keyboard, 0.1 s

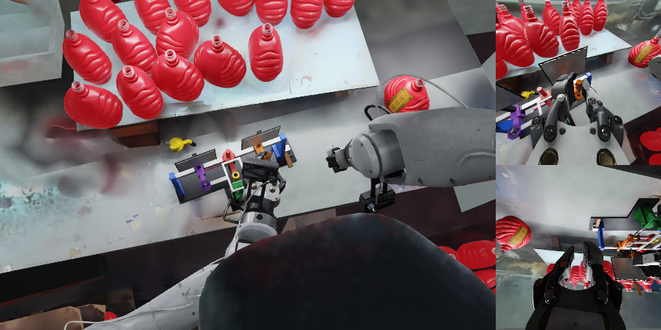R 204 835 298, -9 96 28, -93 1 -36, 16. L 45 836 298, 14 21 97, 99 3 -15, 10. Camera 1042, 0 95 32, 100 0 0

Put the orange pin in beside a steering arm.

L> r1 x10
